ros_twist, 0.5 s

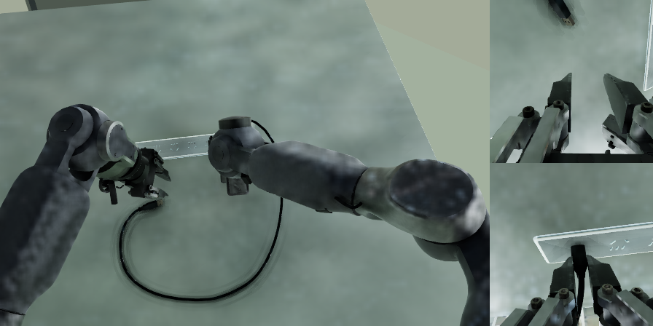R 787 20 25, 67 1 -74, 0 100 1, 15. L 632 160 92, 27 -29 -92, 91 -25 34, 30. Camera 94 71 898, 58 -8 -81, -13 -99 0

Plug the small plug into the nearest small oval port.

right_twist: {linear: {x: -0.001, y: -0.001, z: -0.001}, angular: {x: -0.02, y: 0.00, z: 0.00}}
right_gripper: {position: 0.032}
left_twist: {linear: {x: 0.000, y: 0.000, z: 0.000}, angular: {x: 0.00, y: 0.00, z: 0.00}}
left_gripper: {position: 0.030}
